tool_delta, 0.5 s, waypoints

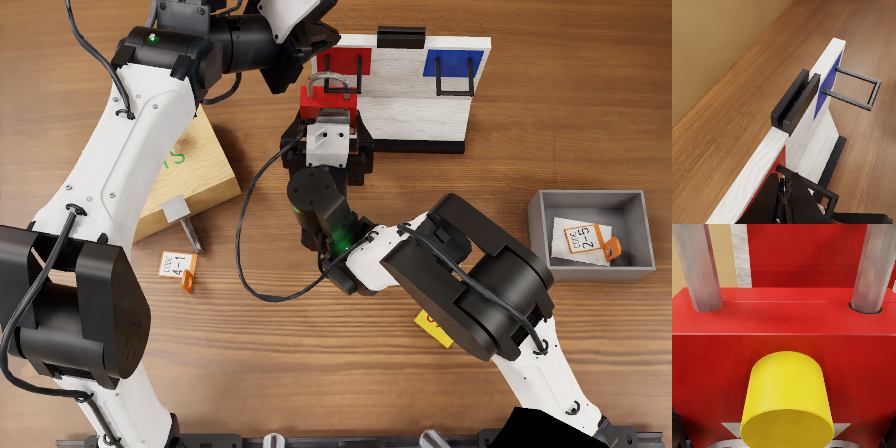R -16 805 439, 4 13 99, 100 0 -4, 76. L -14 646 459, 79 47 40, 45 0 -89, 0. Camera 910, -1 94 33, 100 1 0

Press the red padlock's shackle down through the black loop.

R486498505502497498483 L500500500500500500500
